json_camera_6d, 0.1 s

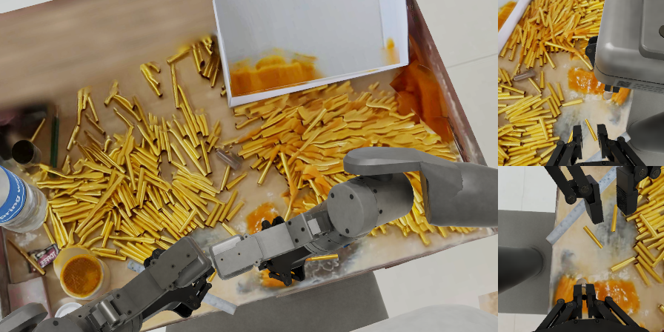R 19 132 921, -44 36 82, -37 -91 20, 5. L -62 130 872, 57 -25 78, 60 78 -18, 18. Camera 993, 0 -22 -98
{"right": {"position": [0.019, 0.132, 0.921], "rotation": [-0.818, 0.218, -0.532, -0.373, -0.906, 0.202], "gripper": 0.005}, "left": {"position": [-0.062, 0.130, 0.872], "rotation": [0.566, -0.570, -0.596, 0.596, 0.782, -0.181], "gripper": 0.018}}

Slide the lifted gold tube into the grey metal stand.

{"right": {"position": [0.020, 0.132, 0.922], "rotation": [-0.817, 0.221, -0.532, -0.376, -0.904, 0.203], "gripper": 0.000}, "left": {"position": [-0.062, 0.130, 0.871], "rotation": [0.565, -0.569, -0.597, 0.596, 0.782, -0.181], "gripper": 0.018}}
